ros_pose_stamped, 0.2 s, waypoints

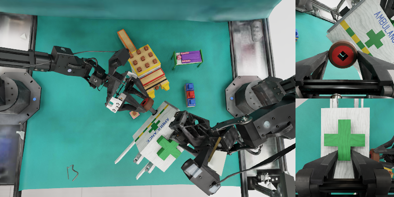R -157 -117 285, -9 49 -87, 58 73 35, 22. L -46 -30 205, -48 -86 -18, -74 29 61, 51. Camera -145 -12 826, 18 -5 -98, 0 -100 5
right_pose: {position: {x: -0.1572, y: -0.1170, z: 0.2847}, orientation: {x: -0.287, y: -0.923, z: -0.227, w: 0.119}}
right_gripper: {position: 0.0218}
left_pose: {position: {x: -0.0455, y: -0.0299, z: 0.2048}, orientation: {x: 0.585, y: -0.498, z: 0.121, w: 0.628}}
left_gripper: {position: 0.0509}

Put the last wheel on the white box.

right_pose: {position: {x: -0.1563, y: -0.1168, z: 0.2849}, orientation: {x: -0.290, y: -0.922, z: -0.225, w: 0.120}}
right_gripper: {position: 0.0000}
left_pose: {position: {x: -0.0493, y: -0.0327, z: 0.2039}, orientation: {x: 0.583, y: -0.499, z: 0.121, w: 0.629}}
left_gripper: {position: 0.0099}
